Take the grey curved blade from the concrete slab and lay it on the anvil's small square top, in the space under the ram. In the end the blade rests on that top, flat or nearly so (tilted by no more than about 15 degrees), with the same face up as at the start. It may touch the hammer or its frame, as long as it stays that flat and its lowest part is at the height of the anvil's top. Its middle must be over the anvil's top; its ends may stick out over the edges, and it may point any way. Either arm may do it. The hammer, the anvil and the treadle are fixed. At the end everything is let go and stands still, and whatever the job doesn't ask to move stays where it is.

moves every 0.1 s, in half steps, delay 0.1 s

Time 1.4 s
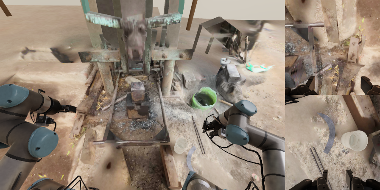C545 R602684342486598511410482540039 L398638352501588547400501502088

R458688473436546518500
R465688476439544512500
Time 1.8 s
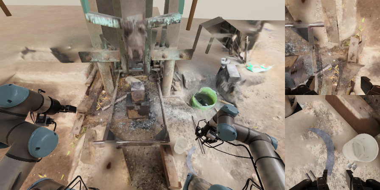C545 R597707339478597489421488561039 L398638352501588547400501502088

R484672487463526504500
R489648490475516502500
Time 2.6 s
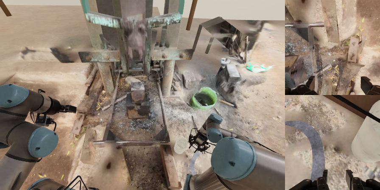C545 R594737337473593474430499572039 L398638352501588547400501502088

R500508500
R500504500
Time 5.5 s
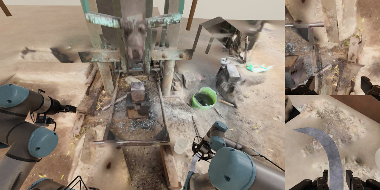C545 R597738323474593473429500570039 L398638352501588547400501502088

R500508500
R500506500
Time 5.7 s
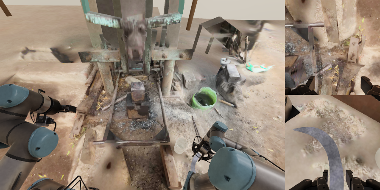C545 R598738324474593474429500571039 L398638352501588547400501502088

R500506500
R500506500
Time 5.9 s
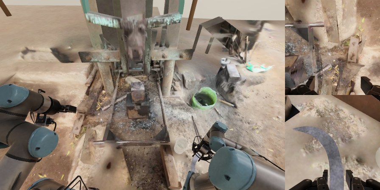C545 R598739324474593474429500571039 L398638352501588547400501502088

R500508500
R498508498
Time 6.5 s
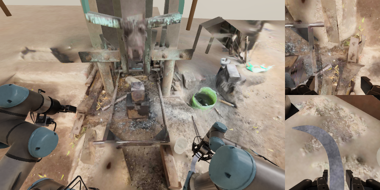C545 R598740324474593474429500571039 L398638352501588547400501502088

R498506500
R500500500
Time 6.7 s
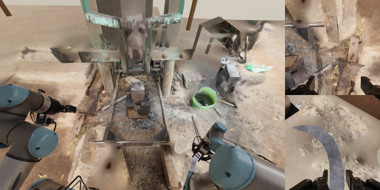C545 R598740324474593474429500571039 L398638352501588547400501502088

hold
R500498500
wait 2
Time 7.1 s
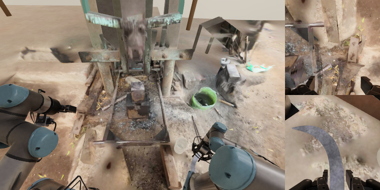C545 R598740323474593474429500571039 L398638352501588547400501502088

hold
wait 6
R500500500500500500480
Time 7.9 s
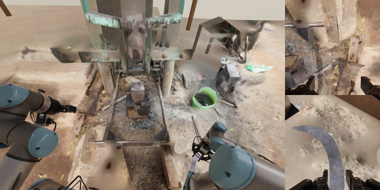C545 R598740324474593474429500571039 L398638352501588547400501502088

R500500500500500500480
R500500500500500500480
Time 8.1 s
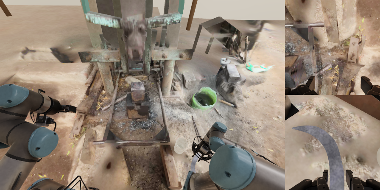C545 R598740324474593474429500571039 L398638352501588547400501502088

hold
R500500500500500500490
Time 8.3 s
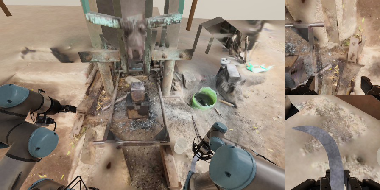C545 R598740324474593474430500571029 L398638352501588547400501502088

R500500500500500500490
R500500500500500500490
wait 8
R500490500
R500480500
R498450502
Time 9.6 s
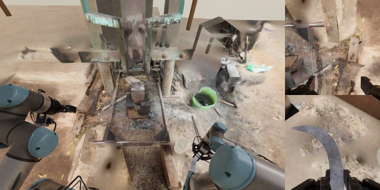C545 R598740324474593473430500571029 L398638352501588547400501502088

R495424503
R486386510
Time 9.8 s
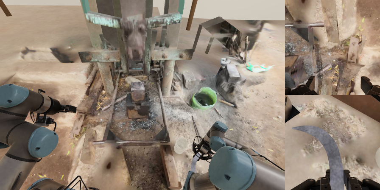C545 R598737324474593473430500571029 L398638352501588547400501502088

R477354516502502500490
R463330528502512500490
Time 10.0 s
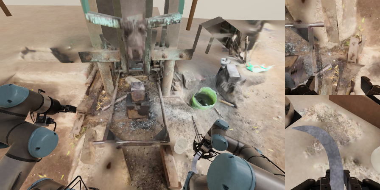C545 R597732324474593473430500571029 L398638352501588547400501502088

R449316538502522500490
R435316550500540500490
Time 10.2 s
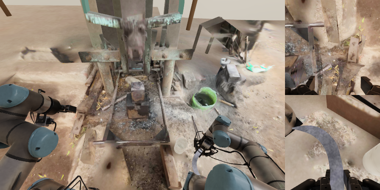C545 R596722326473593474431500572029 L398638352501588547400501502088

R425318559500552500490
R416328567500566500490
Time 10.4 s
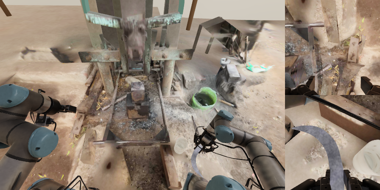C545 R592711329472593476436500577029 L398638352501588547400501502088

R409338572500574500490
R401348581500578500490
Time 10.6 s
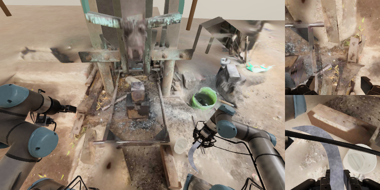C545 R587701333469593480446500584029 L398638352501588547400501502088

R395356586500582500490
R390366591500584500490
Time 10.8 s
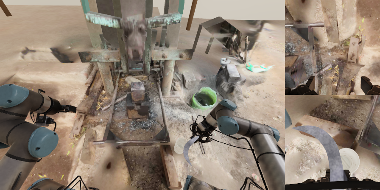C545 R582691337466593485461500592029 L398638352501588547400501502088

R385372596500584500490
R382382602502584502490
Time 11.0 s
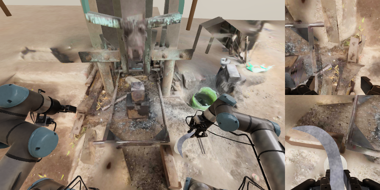C545 R575683343465593491477501597029 L398638352501588547400501502088

R377388607502584502490
R374398611502584502490
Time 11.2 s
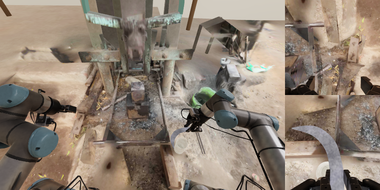C545 R569676349464593498495500600029 L398638352501588547400501502088

R372404615500584502490
R371412619500584502490
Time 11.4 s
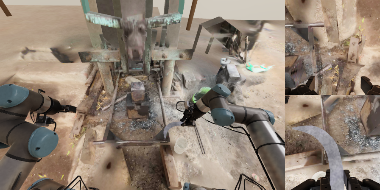C545 R561670356464593504512500599029 L398638352501588547400501502088

R369418620500584502490
R368426624502586502490
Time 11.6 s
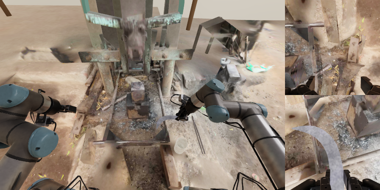C545 R554665363465593510530500596029 L398638352501588547400501502088

R366432626502586502490
R365440630502586502490
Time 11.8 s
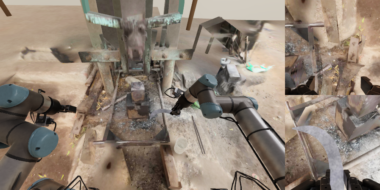C545 R546660370468593516546500589029 L398638352501588547400501502088

R365446632502586502490
R364456638502582500490
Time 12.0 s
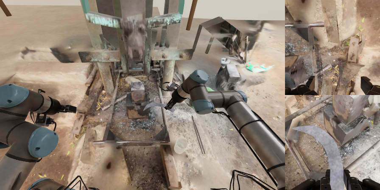C545 R538657378471593522561500579029 L398638352501588547400501502088

R363464642502578500490
R364476646502568500490
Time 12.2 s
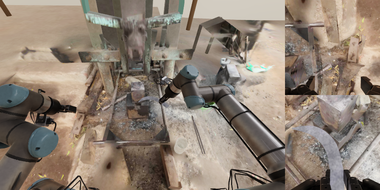C545 R531654386475593527574500567029 L398638352501588547400501502088

R364484650502558500490
R375496643502542502490
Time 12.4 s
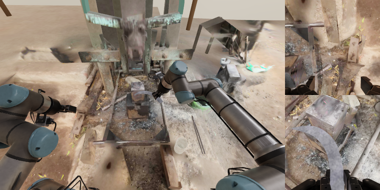C545 R523652395480593530583500555029 L398638352501588547400501502088

R384506637500530502490
R403514618500518500490
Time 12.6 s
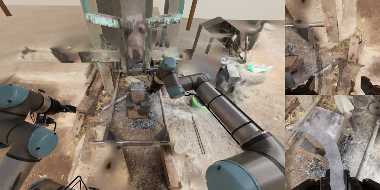C545 R515651404483593533588500547029 L398638352501588547400501502088

R420520602500510500490
R441520577
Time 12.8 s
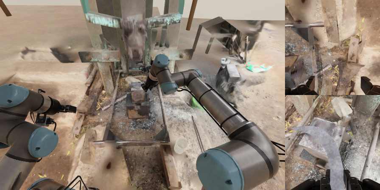C545 R509652411484593533590500543029 L398638352501588547400501502088

R456518558
R472512536
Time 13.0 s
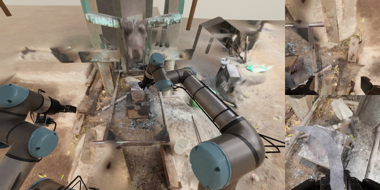C545 R505653416484593534591500542029 L398638352501588547400501502088

R484508522
R490504511
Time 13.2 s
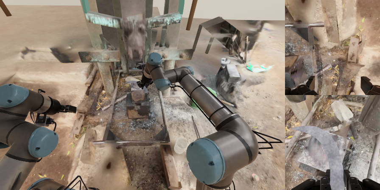C545 R503654419485593534591500541029 L398638352501588547400501502088

R495502505
hold
